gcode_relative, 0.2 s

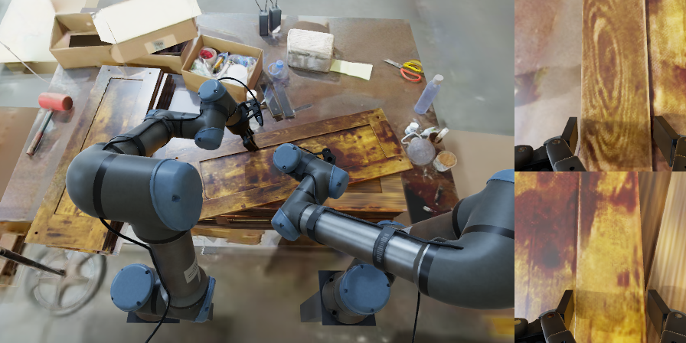R 359 -230 197, 19 -44 -88, -96 -25 -8, 67. L 522 -2 198, 4 -38 -92, -96 -26 7, 68. Camera -103 -38 1174, 46 2 -89, 1 -100 -2

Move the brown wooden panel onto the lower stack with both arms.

T1 G91 G1 X0.0 Y0.0 Z-0.9 A0.0 B0.0 C0.0 S67.1
T2 G91 G1 X-0.1 Y0.0 Z-1.4 A0.0 B0.0 C0.0 S67.4
